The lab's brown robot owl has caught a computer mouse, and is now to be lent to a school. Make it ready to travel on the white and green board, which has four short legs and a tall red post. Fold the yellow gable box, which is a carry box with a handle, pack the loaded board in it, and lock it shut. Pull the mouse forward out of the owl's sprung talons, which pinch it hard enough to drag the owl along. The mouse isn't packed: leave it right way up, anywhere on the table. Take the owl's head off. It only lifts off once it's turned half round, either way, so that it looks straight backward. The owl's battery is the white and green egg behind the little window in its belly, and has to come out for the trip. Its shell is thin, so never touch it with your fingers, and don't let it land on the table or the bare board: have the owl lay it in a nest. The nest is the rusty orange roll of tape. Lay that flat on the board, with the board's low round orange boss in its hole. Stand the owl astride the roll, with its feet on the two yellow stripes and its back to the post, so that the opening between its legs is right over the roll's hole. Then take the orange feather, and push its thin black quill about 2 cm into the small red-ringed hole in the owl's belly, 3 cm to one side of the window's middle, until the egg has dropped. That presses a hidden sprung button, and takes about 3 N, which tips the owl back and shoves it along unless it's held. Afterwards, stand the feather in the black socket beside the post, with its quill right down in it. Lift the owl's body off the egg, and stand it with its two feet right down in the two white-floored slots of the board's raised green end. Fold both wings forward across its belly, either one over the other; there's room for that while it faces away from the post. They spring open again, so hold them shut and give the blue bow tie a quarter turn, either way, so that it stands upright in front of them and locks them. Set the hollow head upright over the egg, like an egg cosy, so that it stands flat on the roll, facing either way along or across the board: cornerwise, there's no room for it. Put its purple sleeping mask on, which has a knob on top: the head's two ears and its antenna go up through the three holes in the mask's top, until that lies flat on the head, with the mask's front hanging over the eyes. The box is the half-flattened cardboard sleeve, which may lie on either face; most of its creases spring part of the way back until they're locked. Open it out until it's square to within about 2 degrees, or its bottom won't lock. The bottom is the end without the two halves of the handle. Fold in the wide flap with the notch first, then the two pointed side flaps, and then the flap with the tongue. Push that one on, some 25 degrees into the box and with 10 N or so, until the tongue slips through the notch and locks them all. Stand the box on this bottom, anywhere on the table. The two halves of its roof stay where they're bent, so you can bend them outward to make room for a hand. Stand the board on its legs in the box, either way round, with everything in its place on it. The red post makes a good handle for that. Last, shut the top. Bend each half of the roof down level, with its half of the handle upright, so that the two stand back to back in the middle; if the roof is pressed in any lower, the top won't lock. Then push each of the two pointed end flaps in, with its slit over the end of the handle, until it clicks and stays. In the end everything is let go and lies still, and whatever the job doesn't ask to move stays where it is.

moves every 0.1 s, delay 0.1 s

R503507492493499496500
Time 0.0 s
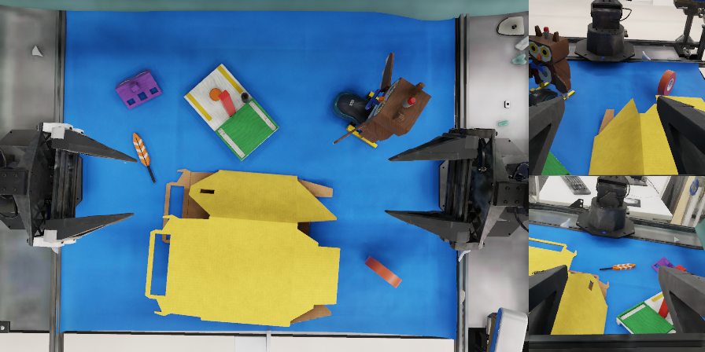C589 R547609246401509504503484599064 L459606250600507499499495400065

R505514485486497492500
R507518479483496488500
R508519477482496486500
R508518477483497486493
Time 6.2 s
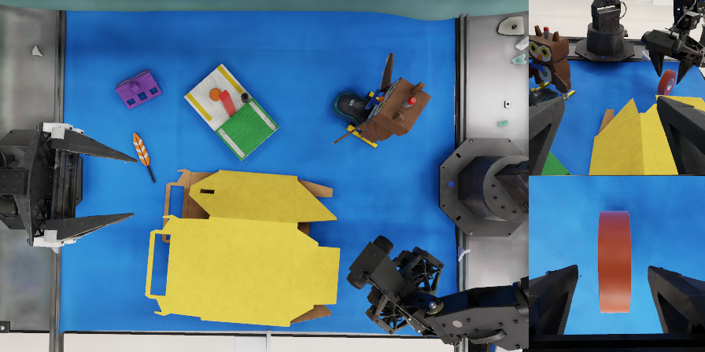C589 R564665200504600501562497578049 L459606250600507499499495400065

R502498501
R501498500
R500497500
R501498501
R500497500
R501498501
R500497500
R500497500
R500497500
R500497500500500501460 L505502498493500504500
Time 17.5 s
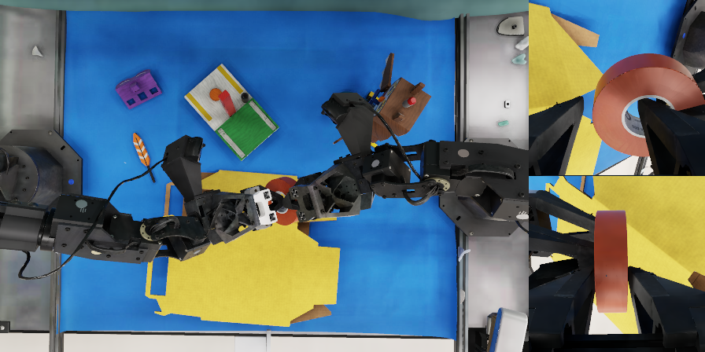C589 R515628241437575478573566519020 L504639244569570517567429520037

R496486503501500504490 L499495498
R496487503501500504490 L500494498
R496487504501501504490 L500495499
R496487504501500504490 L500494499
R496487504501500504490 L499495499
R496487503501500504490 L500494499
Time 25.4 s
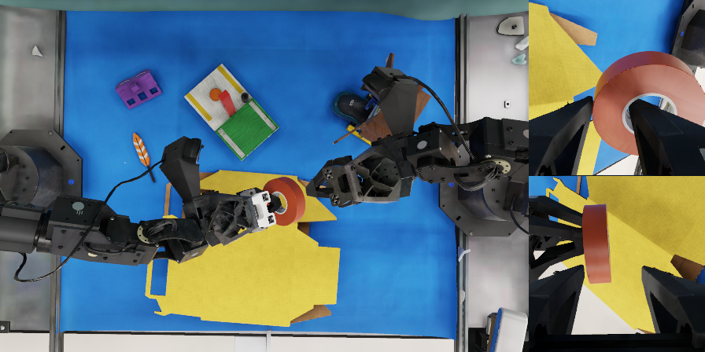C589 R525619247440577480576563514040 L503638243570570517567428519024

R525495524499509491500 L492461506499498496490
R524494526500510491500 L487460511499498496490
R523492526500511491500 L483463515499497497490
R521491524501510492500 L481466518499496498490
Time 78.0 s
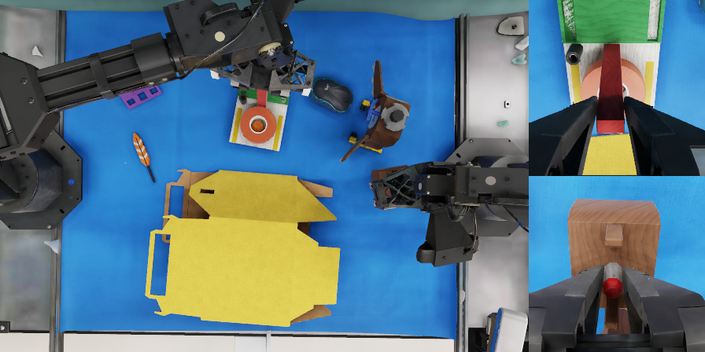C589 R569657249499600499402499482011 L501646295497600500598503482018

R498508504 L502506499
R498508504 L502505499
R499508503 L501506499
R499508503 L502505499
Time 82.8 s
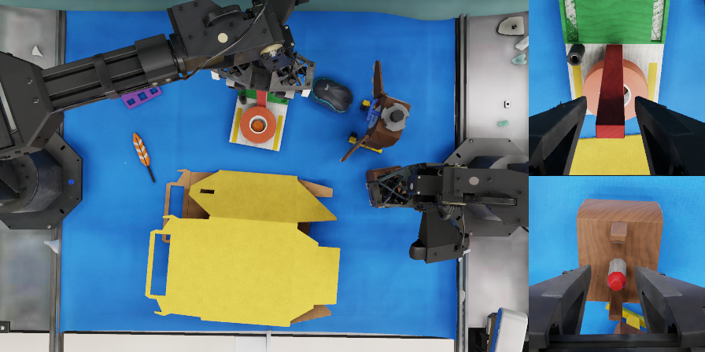C589 R569661249501600499402501483030 L501647295495600499598505481034

R494468508501517510500 L500460499500505499500
R494473510501519511500 L498458498500508499500
R494477513501521510500 L494472497498515499500
R494478514500522510500 L490483497497519498500
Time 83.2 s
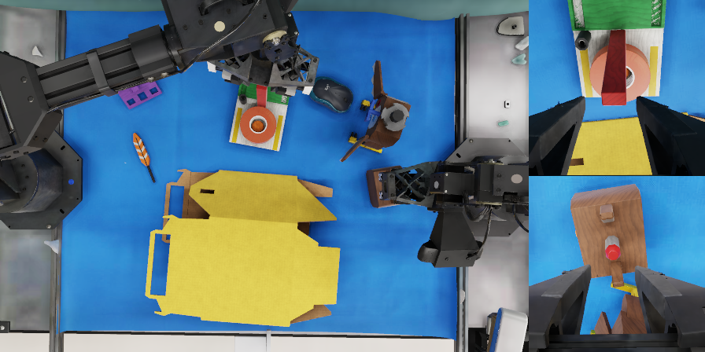C589 R570652249491600499400491503030 L500639294493600497597506475035

R495480515500522510500 L487491498496521498500
R495480516500522510500 L484496498496521498500
R495481517500522509505 L484498498495520498500
R497482518499522508505 L484499498495521497500
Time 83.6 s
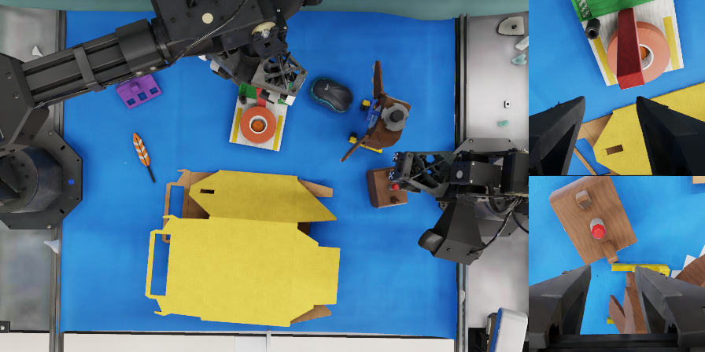C589 R570646252481598501406482529031 L496639293491599492587504451035

R497482519499522508500 L484498497495521497500
R496482519499522508500 L484498498495521496500
R496482519499522507500 L483499497494520496500
R495481520499523507500 L483499497494520496500
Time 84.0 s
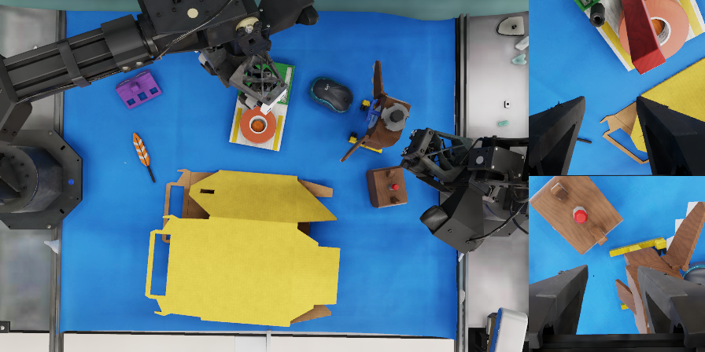C589 R570643256475597503418477553035 L491642292489598486571498430035

R495480520499523507500 L484500497494520495500
R496481521499523507500 L484500497494521494500
R497481522499523507505 L484501497494521494500
R497481522498523507505 L484502497494520494500
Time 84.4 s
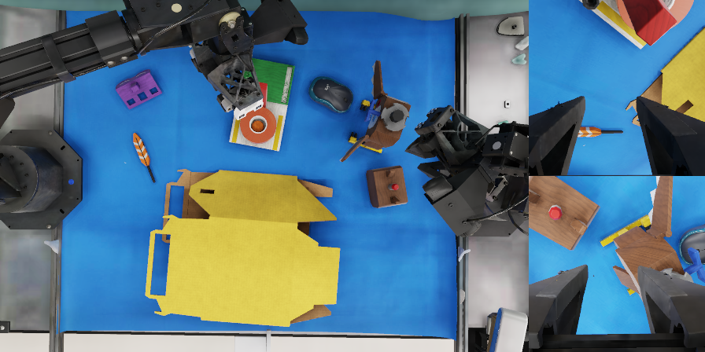C589 R570638260470595507437475574036 L486645290488597479551488415035

R496481522498523507500 L483502496493519493500
R496481522498523506500 L483502496493519493500
R497483522498523506500 L483503496493520492500
R497483522498522505500 L483503496493520492500
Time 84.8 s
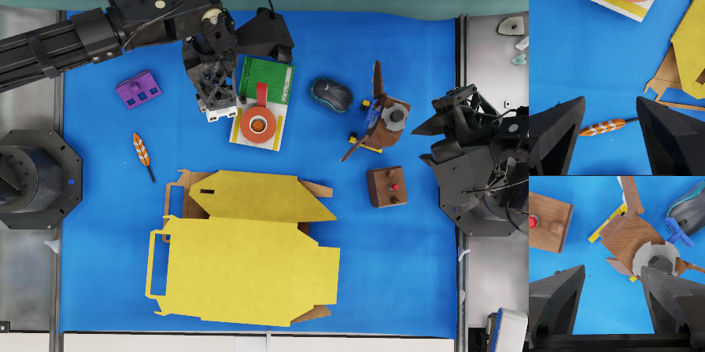C589 R570635264467594510461476589039 L481648288488595472527476407035

R498485522497523505500 L483504496493519491500
R498486521497523505500 L483504495493519491500
R498488520496523504500 L483504496492518490500
R497489520496522503500 L483504495492518489500
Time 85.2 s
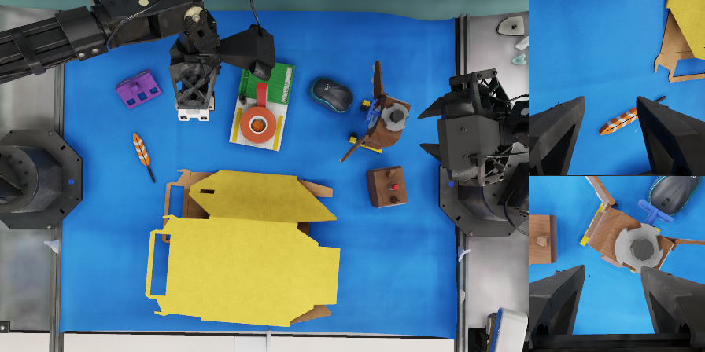C589 R570632269466593513488481597039 L475652286489593465501465406035

R498493519495522502500 L483505495492518489500
R498496518494522501500 L483505495492518488500
R498499516494522500500 L482506494492518488500
R499501514493521499500 L482506495492517487500
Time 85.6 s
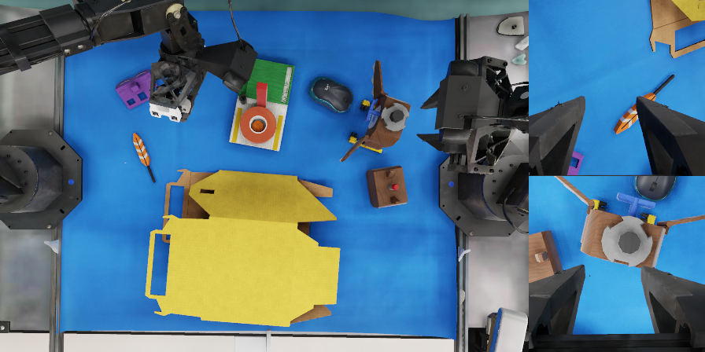C589 R569632272469594513514491599039 L469654284491590457476456413035

R495511513494517499500 L482507495492516487500
R493520513496514499500 L482507495492516486500
R494515511499508500500 L481507494493515486500
R498507508501504500500 L480508493493514485500
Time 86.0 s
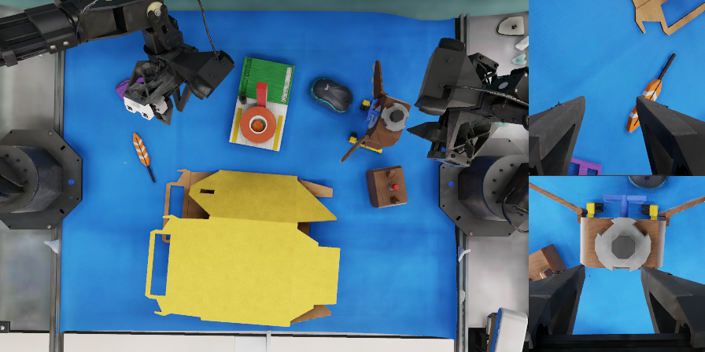C589 R567637274472596510532500595039 L463658282495586449452454426035

R500501507 L481508493493514484500
R500500507 L480509494492514484500
R500499507 L480509494492513483500
R500498507 L480509493493512482500
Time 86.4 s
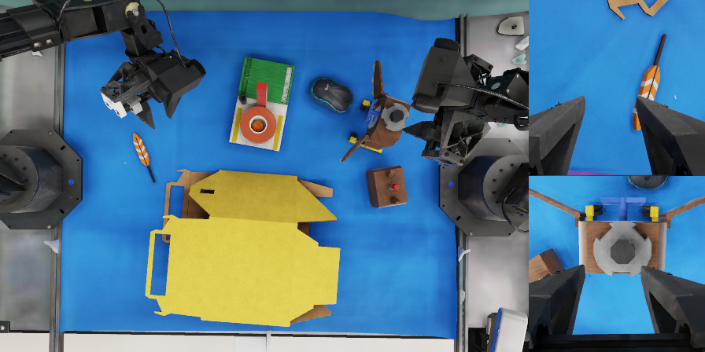C589 R567638274472596510534500594039 L455660279501581442431459441035

R500498507 L479510492493511482500
R500498507 L479510492493510481500
R500498507 L478511492494508481500
R500498507 L477511492494507480500
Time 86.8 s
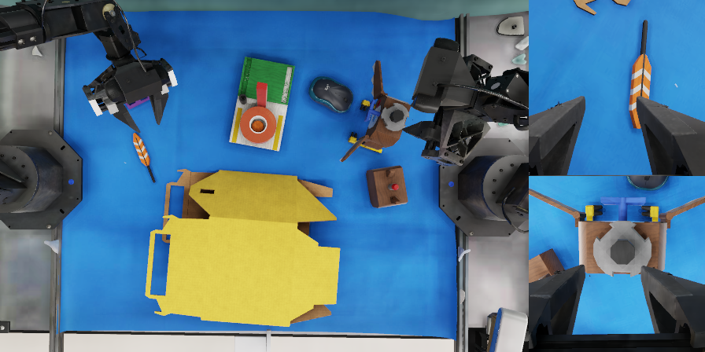C589 R567638274472596510534500594039 L448663277511575435415473455035

R501498507 L478511492495505481500
R500498506 L480510493495503482500
R500498506 L485509493496502486500
R500498506 L490510490496501492500
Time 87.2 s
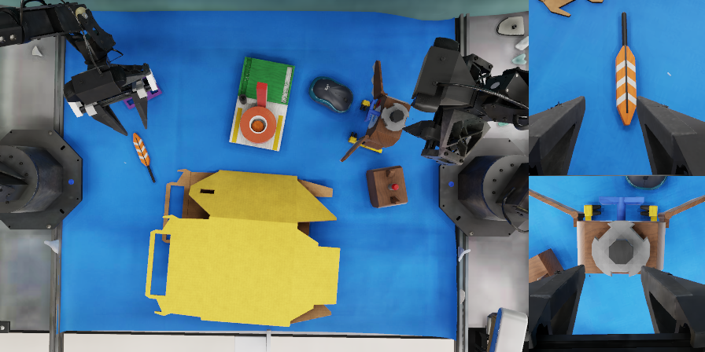C589 R567638274472596510534500594039 L440666276523568430408492462035

R500498505 L495510488496500495500
R500497505 L497509488497501497500
R500498505 L497508489497500497500
R500498505 L497507489497501497500
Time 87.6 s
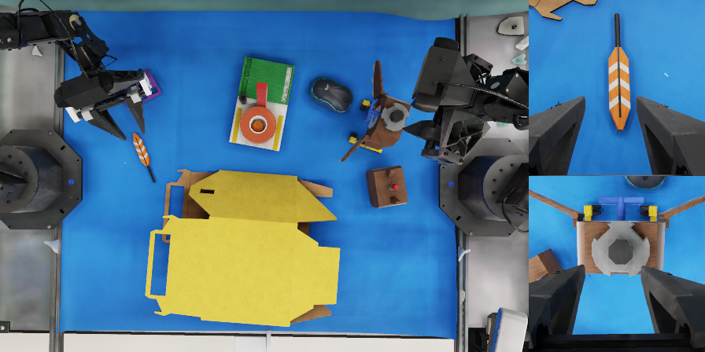C589 R567638275472596510534500594039 L438669274528565429407499462035

R500497505 L497508489497500498500
R500497505 L497507489497500498500
R500498505 L497505491497500499500
R500498505 L498504493
